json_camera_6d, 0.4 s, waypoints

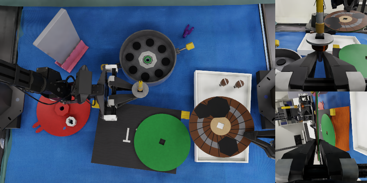R 277 109 608, -88 -29 37, 27 34 90, 4. L 3 3 670, 100 -1 -3, 0 97 -23, 7. Camera 792, -2 -21 -98
{"right": {"position": [0.277, 0.109, 0.608], "rotation": [0.391, -0.894, 0.220, 0.271, 0.340, 0.901], "gripper": 0.004}, "left": {"position": [0.003, 0.003, 0.670], "rotation": [-0.029, -0.226, -0.974, 0.004, 0.974, -0.226], "gripper": 0.007}}

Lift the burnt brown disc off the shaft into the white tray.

{"right": {"position": [0.301, 0.147, 0.651], "rotation": [0.694, -0.706, 0.143, 0.309, 0.471, 0.826], "gripper": 0.000}, "left": {"position": [0.003, 0.003, 0.669], "rotation": [-0.030, -0.224, -0.974, 0.004, 0.974, -0.224], "gripper": 0.000}}
